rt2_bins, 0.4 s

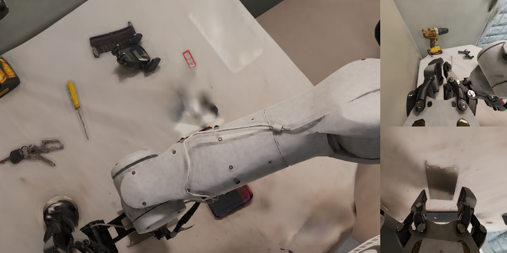R 335 145 23, 2 9 -100, 100 -8 1, 78. L 357 250 261, 98 -14 -13, -15 -99 -2, 0. Camera 211 134 955, 23 -15 -96, -56 -83 0

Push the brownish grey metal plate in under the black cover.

0 128 128 122 128 128 128 88 128 128 128 128 128 128 255
